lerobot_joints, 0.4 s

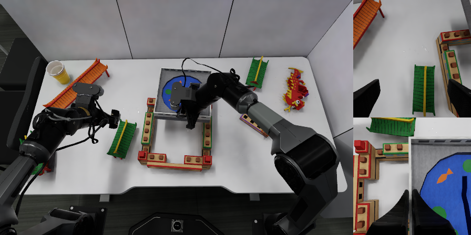R joints 34 111 -87 28 57 -66, 331 0 170, 2 50 -87, 100 -8 -2, 3. L joints -11 73 -50 0 38 0, 317 247 199, 49 -9 -87, -18 -98 0, 98. Camera 2 -5 852, 42 2 -91, 1 -100 -2
{"right_j1.pos": 33.5, "right_j2.pos": 110.7, "right_j3.pos": -86.7, "right_j4.pos": 27.6, "right_j5.pos": 56.5, "right_j6.pos": -66.2, "right_grip.pos": 3, "left_j1.pos": -11.3, "left_j2.pos": 73.5, "left_j3.pos": -49.6, "left_j4.pos": -0.2, "left_j5.pos": 38.4, "left_j6.pos": 0.1, "left_grip.pos": 98}

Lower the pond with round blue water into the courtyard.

{"right_j1.pos": 46.8, "right_j2.pos": 99.7, "right_j3.pos": -65.3, "right_j4.pos": 28.1, "right_j5.pos": 41.3, "right_j6.pos": -60.0, "right_grip.pos": 0, "left_j1.pos": -11.2, "left_j2.pos": 73.0, "left_j3.pos": -49.9, "left_j4.pos": 0.1, "left_j5.pos": 37.7, "left_j6.pos": 0.1, "left_grip.pos": 98}
